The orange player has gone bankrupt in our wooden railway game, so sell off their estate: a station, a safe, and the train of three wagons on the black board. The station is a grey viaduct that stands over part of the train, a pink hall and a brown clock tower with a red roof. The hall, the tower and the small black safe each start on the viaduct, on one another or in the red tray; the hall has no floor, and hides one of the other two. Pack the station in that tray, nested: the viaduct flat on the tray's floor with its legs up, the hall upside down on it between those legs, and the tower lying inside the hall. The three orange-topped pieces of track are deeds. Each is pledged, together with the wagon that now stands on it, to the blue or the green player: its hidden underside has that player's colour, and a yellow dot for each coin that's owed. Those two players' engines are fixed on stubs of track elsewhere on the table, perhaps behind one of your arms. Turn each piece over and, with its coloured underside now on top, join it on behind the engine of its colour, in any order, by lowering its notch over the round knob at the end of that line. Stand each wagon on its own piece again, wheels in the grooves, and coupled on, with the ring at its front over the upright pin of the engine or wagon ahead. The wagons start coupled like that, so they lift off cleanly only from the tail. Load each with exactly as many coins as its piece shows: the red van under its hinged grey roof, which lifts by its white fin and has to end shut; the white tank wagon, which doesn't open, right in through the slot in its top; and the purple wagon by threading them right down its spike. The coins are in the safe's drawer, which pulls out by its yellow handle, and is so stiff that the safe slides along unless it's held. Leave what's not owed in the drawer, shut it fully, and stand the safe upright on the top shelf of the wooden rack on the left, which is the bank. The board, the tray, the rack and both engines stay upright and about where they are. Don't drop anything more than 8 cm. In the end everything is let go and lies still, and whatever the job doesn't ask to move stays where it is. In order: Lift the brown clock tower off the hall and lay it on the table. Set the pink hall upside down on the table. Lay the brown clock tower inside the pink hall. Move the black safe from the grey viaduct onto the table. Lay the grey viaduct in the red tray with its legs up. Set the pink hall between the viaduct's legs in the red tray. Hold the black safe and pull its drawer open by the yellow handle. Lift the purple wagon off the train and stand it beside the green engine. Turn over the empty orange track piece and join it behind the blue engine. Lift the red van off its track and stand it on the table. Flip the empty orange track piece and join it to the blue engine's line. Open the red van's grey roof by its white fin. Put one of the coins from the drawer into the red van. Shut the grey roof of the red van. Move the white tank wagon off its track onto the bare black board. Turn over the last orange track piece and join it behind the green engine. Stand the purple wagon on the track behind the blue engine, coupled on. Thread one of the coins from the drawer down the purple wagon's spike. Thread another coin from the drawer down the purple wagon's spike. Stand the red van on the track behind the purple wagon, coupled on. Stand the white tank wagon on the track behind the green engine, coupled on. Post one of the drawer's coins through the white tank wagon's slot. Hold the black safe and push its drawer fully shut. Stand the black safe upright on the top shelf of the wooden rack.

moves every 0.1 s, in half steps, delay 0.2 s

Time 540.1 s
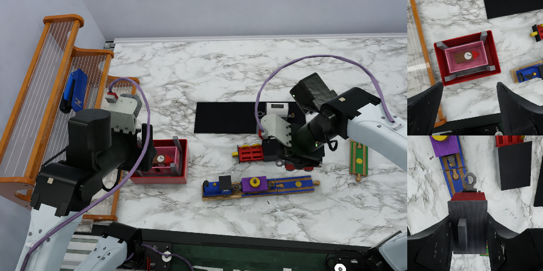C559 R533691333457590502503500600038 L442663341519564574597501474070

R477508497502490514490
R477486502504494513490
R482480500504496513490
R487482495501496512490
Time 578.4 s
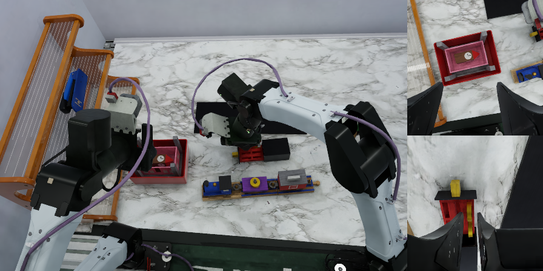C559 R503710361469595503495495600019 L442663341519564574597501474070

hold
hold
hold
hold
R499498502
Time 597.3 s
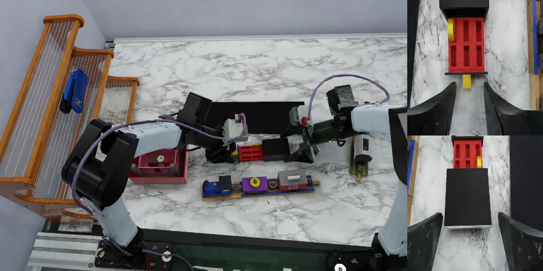C559 R530710358408539501500496600075 L497713357576565502502500400035

R489488495497498505500 L506504505
R489488495497498505500 L506504505
R491488496497498505500 L506504505
R489488495497498505500 L506504505
R489488495497498505500 L506504505
R491488496497498505500 L506504505
R491488496497498505500 L506504505
R489488495497498505500 L504504504
R489488495497498505500 L503504504
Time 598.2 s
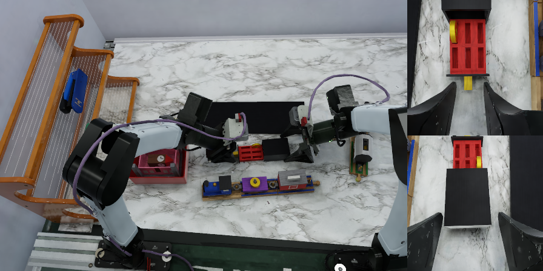C559 R530710358408539501500496600075 L498713357577564502503500400035

R491488496497498505500 L499504502
R491488496497498505500
R489488495497498505500 L497504501
R491490496497498505500 L497504501
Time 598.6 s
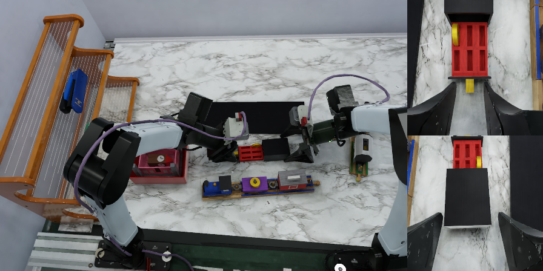C559 R530710358408539501500496600075 L498713358578563502503500400035

R489488495497498505500 L497504501
R489488495497498505500 L497504501
R491488496497498505500 L497504501
R489488495497498505500 L496504500
R495494497499498502500 L498502499499500502500
R501500498500500500500 L500498500
R501500498500500500460 L500498500500500500465
R499498497499500502460 L498498499500500500465
R497496496498500504460 L498498499500500500478
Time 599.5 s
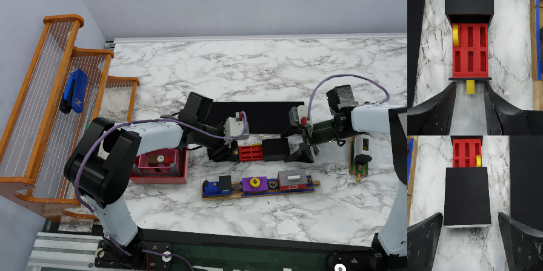C559 R530711358408540502500496600065 L499713358578563502503500400022

R496494498498498504460 L498498499500500500492
R496494498500498504460 L496498498500500500491
R496494498500498504460 L496498498500500500491
R495496497 L515496501
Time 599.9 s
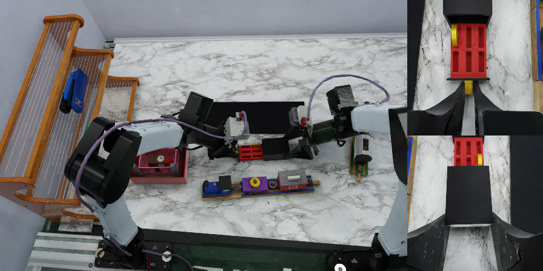C559 R530711358409540502500496600053 L499713358578563502503500400010

R494498499503500504490 L533492505503500499491
R494500499 L548492506
R492500498 L557492506
R491500500 L557492506
R492500498 L555492506
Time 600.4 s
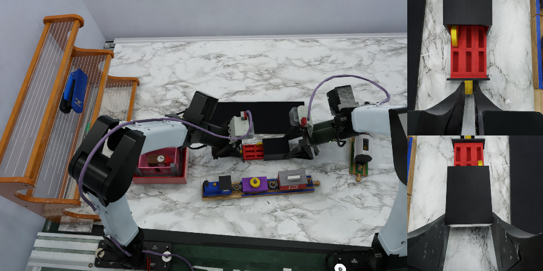C559 R531711358408540502501496600053 L504713358577563502502500400010

R490500497 L555494506
R490500497 L555494506
R490500497 L555494506
R490500497 L555494506
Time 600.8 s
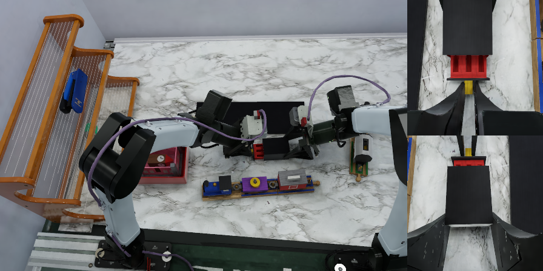C559 R530711358408540503501496600053 L511713358577563501501500400010

R490500497 L539494506
R490500497 L524494505
R488500496 L513498500
R487500495 L511500496498496499491
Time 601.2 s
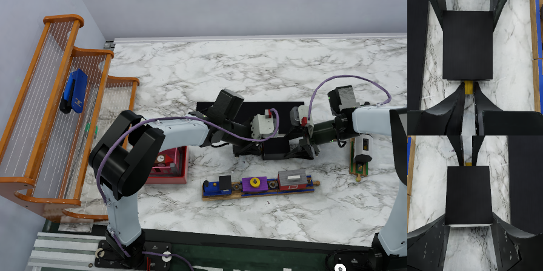C559 R531711359408540503502496600052 L516713359577564501501500400010

R487500495 L511500496
R487500495 L511500496
R487500495 L511500496
R487500495 L511500496
R487500495 L511500496
R487500495 L511500496
R487500495503496504490 L511500496
R487500495 L511500496
R487500495 L511500496
R487500495503496504490 L511500496
R487500495503496504490 L511500496
R487500495 L511500496
R487500495 L511500496
R495500497501498503490 L505500498500498500491
R500500500500500500490 L500498500
R500500500500500500523 L500498500500500500540
R498500499500500500523 L500498500500500500540
R498500499500500500521 L500498500500500500540
L496500503502498501530
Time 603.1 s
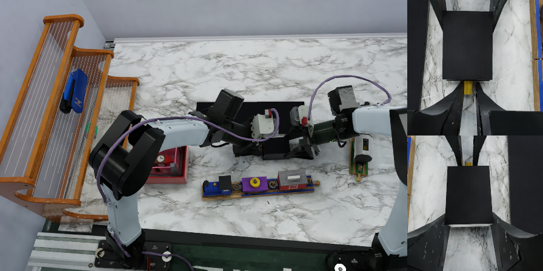C559 R531711359409541504502496600072 L517713358577563501501500400046

R496496498 L496500503502498501526
R495494497 L496500503502498501516
R495494497 L496500504
R495494497 L496500504
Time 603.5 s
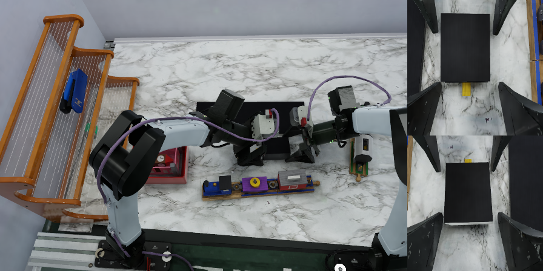C559 R531712359409542504502496600074 L517713358578563500501499400075

R495494497 L496500504
R496494498 L496500504
R513478505503500504500 L496500504
R529460513505500503500 L496500504
R546446510504500500500 L496500504
R556430513 L496500503
R552412504504498500500 L511494501500500491500
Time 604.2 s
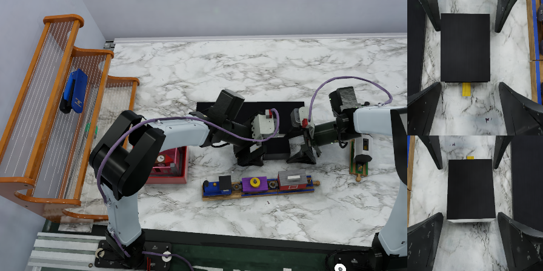C559 R535711359410543504503497600074 L517713358578563500501499400075

R546404489 L524490496499502479500
R537390480496494503500 L537486498501502471500
R532378476496494503500 L547484497500504464500
R526380475496494504500 L553480493502506461500
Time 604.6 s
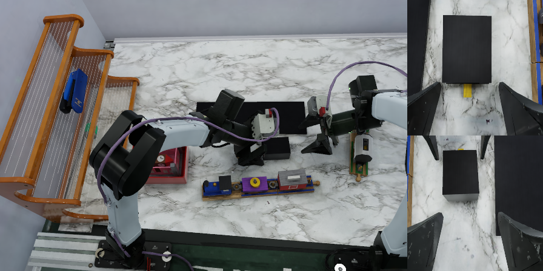C559 R544701361410544507504493600074 L518713359580560502502500400075

R523384471496496504500 L556478490501506458500
R513418473493498505500 L557476489501508458500
R504446475493498505500 L557472489502508456500
R495472479493498505500 L544474488501508467500
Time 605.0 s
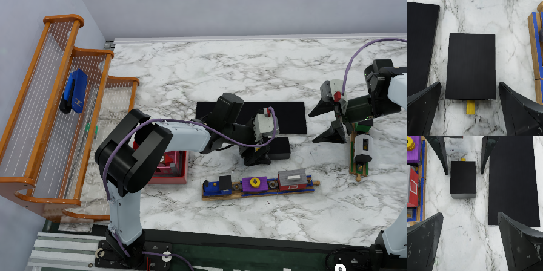C559 R548687361410544505502492600074 L524713360588548503504500400075

R488486487496498504500 L529474488503508477500
R490486493 L519478489503506486500
R489484495 L513482491504504488500
R489484495 L509486491503504490500
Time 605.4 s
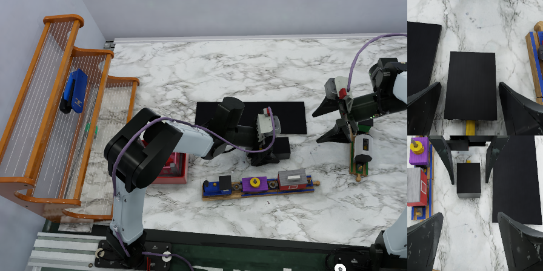C559 R548686359410544504502495600074 L528712360592539503504499400075

R489484495 L507488490504504493500
R491486496 L507490490504504493500
R489484495 L506490492504504493500
R491486496 L506490492504504493500
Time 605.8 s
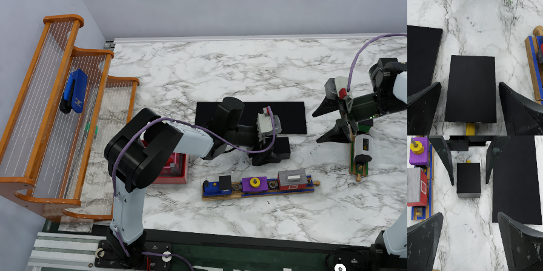C559 R548686359410544504502495600074 L529711360592538504504499400075

R491486496 L506490492503504495500
R493486496 L506492492503506495500
R493486496 L506492492503506495500
R493486496 L506492492503506495500
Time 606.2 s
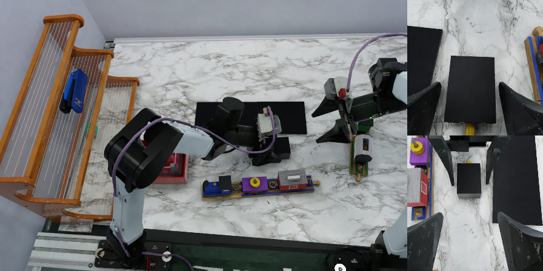C559 R548686359410544504502495600074 L529711360593538504504499400075

R493486496 L506490492503506495500
R493486496 L506490492503506495500
R493486496 L506490492503504495500
R493486496 L506490492503504495500
R495486497 L506490492503504495500
R496490498 L505490494503504495500
R497492501 L505490494503504495500
R497492501 L504492493503504495500
R497492501 L504494493502504496500
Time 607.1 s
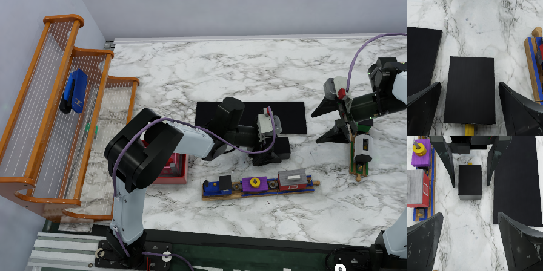C559 R548685358410544503501495600074 L529711360593537504504500400075

R497492501 L502494492502504496500
R497492501 L504494493502504496500
R497492501 L504494493502504496500
R497494501 L504494493502504496500
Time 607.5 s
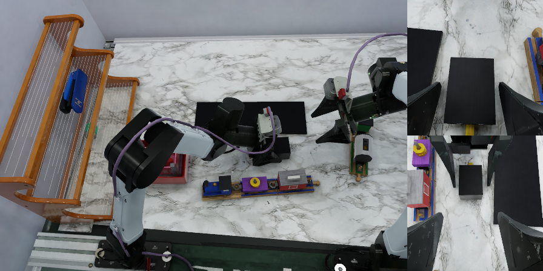C559 R548685358410544503501495600074 L529711360593537504504500400075

R499494502 L502494492
R499496502 L504494493
L503494495
L503494495
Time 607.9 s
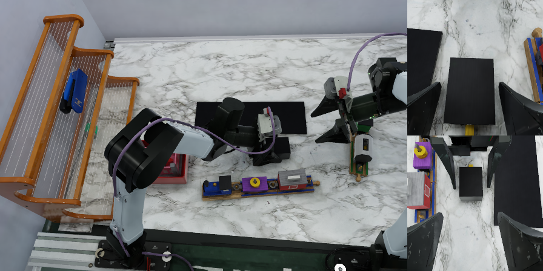C559 R547684358410543503502496600074 L529711360593537504504500400075

L503494495
L503494495
L503494495
L503494495
L502496496
L500496496
hold
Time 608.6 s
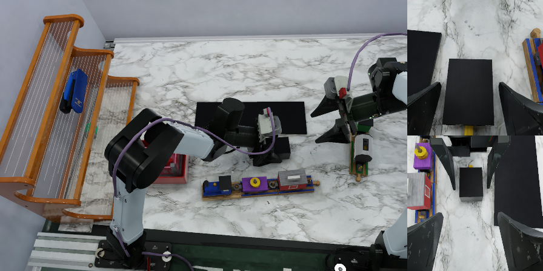C559 R547684358409542503502496600074 L529710359593536503503500400075

hold
hold
hold
hold
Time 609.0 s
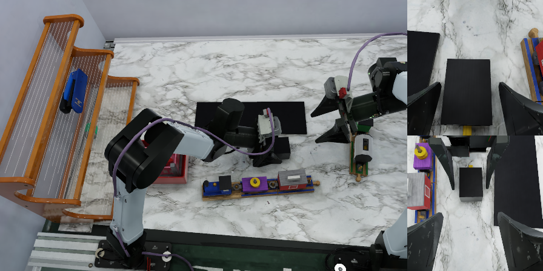C559 R547684358409542504502495600074 L529710359593536502502500400075

hold
L501496503500500500460
L501496503500500500460
L501496503501500498460
L501496503500500500460
L501496503500500500460
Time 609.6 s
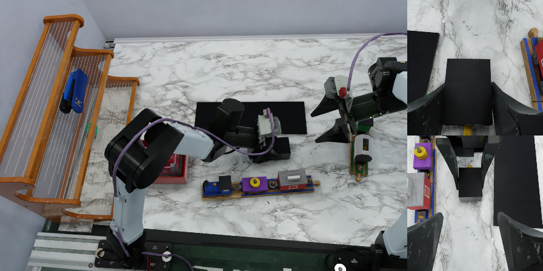C559 R547684358409542504502495600074 L529710359593536502502500400052

L501496503500500500460
L504472506503500499490
L506448510505500498490
L505426507505500498490
L505406507506500496490
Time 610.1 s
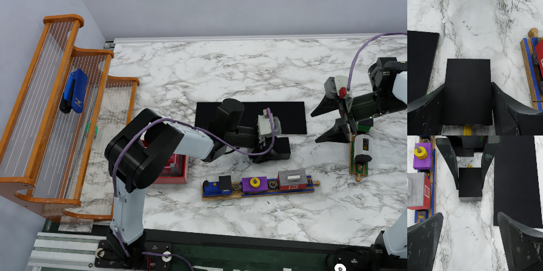C559 R547684358409542504502495600074 L529710359593536502502500400052

L508386511509500496490
L511372514511500492490
L512370515511500492490
L510374512510500494490
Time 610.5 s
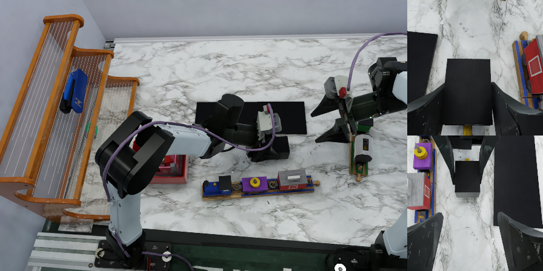C559 R547684358409542504502495600074 L528703357592538501502497400052

L508404511507500495490
L506428510507500495490
L505458507506500496490
L504474506506500496490
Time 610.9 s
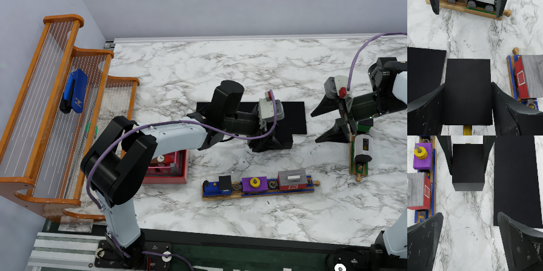C559 R547684358409542504502495600074 L529692358593537502502498400052

L507470508507500495490
L508468511508500493490
L508468511508500493490
L508468511508500493490
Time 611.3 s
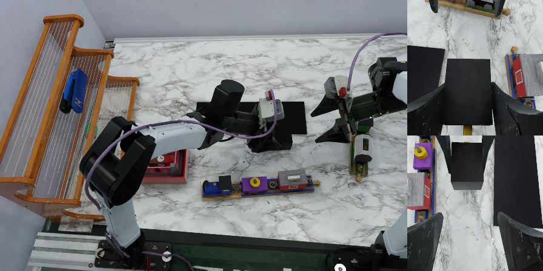C559 R547684358409542504502495600074 L528693358592538501502497400052

L508468511508500493490
L508468511508500493490
L508468511508500493490
L506468510508500493490
L507468508507500495490
L507470508507500495490
L505472507507500495490
L504476506506500496490
L504476506506500496490
L504476506506500496490
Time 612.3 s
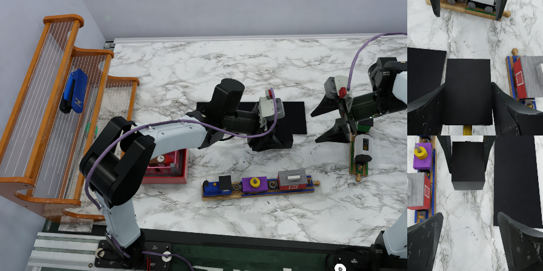C559 R547684358409542504502495600074 L529691358593537502502498400052

L504478506506500496490
L504478504506500496490
L504478504506500496490
L504478506506500496490
L504478506506500496490
L504478504506500496490
L504478504506500496490
L503478504506500496490
L488462537506490496490
L475446568507480499490
L459428596505472498490
L442420614504466500490
L428422616501462503490
L423428609498462504490
L418434600495464506490
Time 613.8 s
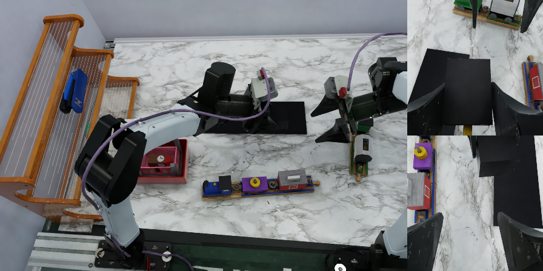C559 R547684358409542504502495600074 L523680373593534514514502401052

L414434595493464505490
L408434590493462505490
L403434586493462505490
L399444581493462505490
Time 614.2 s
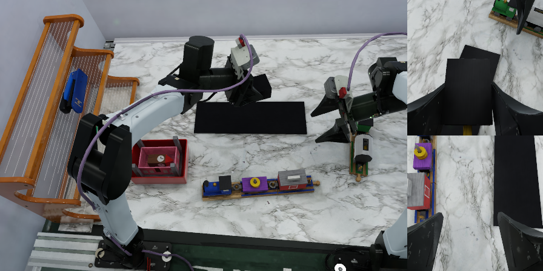C559 R547684358409542504502495600074 L512669389590534529530502405052

L397448580490462506490
L392448578491462504490
L389448574491462504490
L385456568491462504490
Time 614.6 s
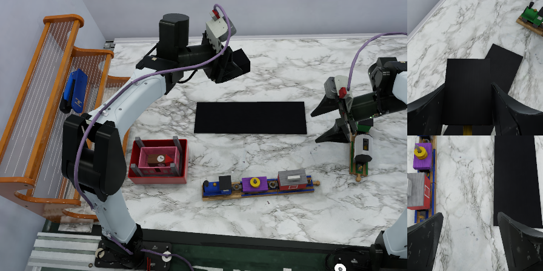C559 R547684358409542504502495600074 L498658402584534543545502411052

L383462564488460505490
L378468560487460504490
L375470558487460504490
L372478554485460504490
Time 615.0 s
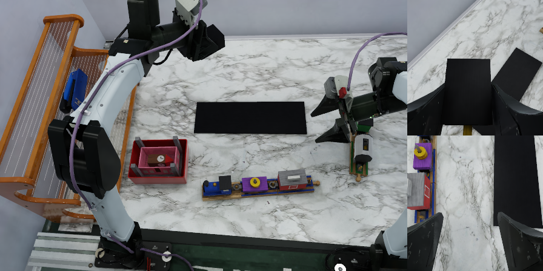C559 R547684358409542504502495600074 L482646411576533556559504419052

L369488551483460503490
L367494543483460503490
L365492537483460503490
L361490531483458503490
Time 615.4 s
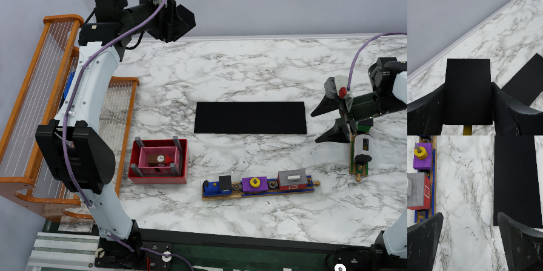C559 R547684358409542504502495600074 L464636418565533569572504430052

L360490526484458501490
L357494518484458501490
L355500512485458499490
L352504504485456499490
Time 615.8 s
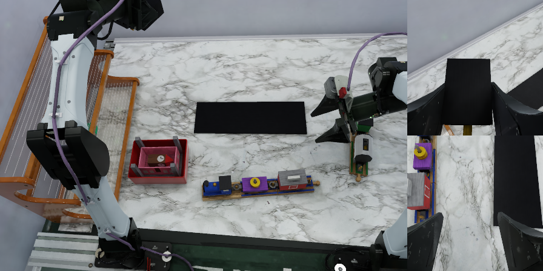C559 R547684358409542504502495600074 L444628421552533579583503444052

L352506500485456499490
L352506491486456497490
L353502484487456498490
L355500472490456497490
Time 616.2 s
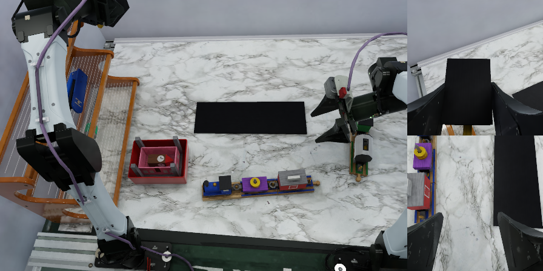C559 R547684358409542504502495600074 L423623420536534587592502460052

L356492461492456498490
L359498451492454498490
L362496440492454498490
L379492437496458500490
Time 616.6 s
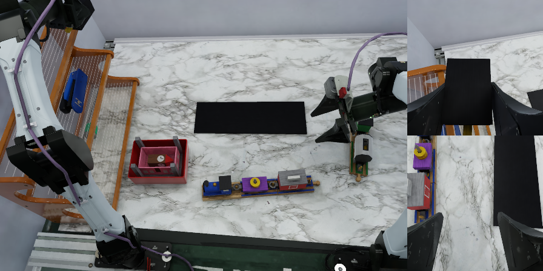C559 R547684358409542504502495600074 L402622416520537591598500479052

L395488434496460498490
L432496452496472498490
L461504471496482498490
L485510490496492498490
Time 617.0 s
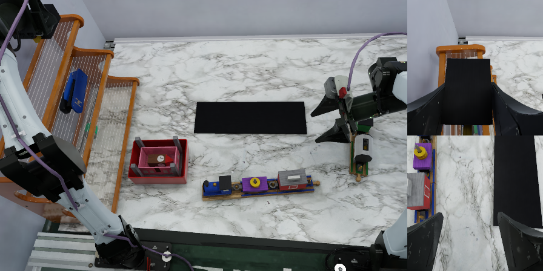C559 R547684358409542504502495600074 L385619408503536593600501496052

L492512498496496498490
L494510499
L494510499
L494508499
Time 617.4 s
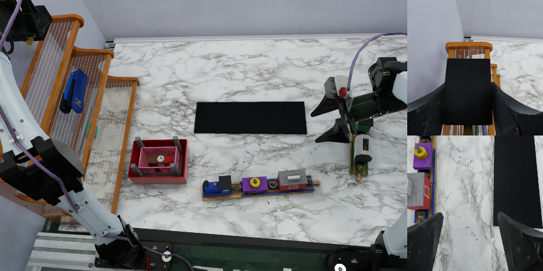C559 R547684358409542504502495600074 L384619407502536593600500497052

L494508499
L492510498
L492510498
L492510498
L492510498
L492508498
L494510499
L496510500
L494510499
L494510499
L492526498
L491544500496498496490
L491556500
L492544503
L492522503505500503490
L493504501506500505490
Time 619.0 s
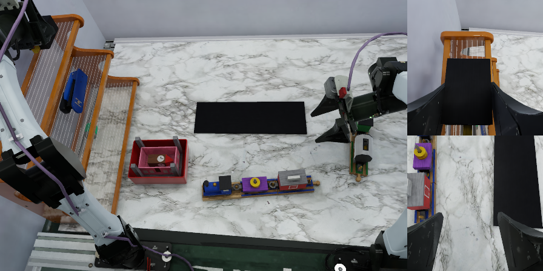C559 R547684358409542504502495600074 L384629407504542591600497498052

L493496501508500506490
L494500499508500506490
L495504497507500504490
L494504499505500503490
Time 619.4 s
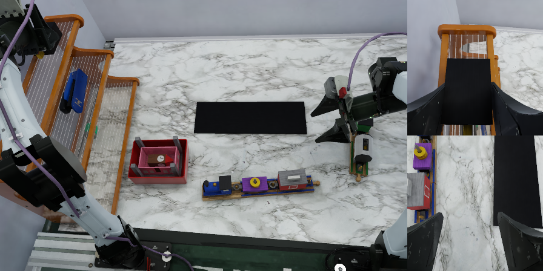C559 R547684358409542504502495600074 L384631407503541591600497497052

L493504501505500503490
L493506501504500504490
L494508499504498504490
L495502497504498504490
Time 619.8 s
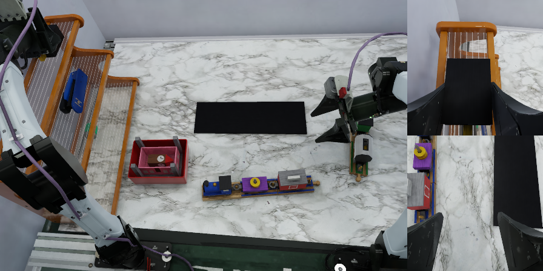C559 R547684358409542504502495600074 L384634407504541591600497497052

L495494497504498504490
L494488499505498503490
L496488498505498503490
L496488498
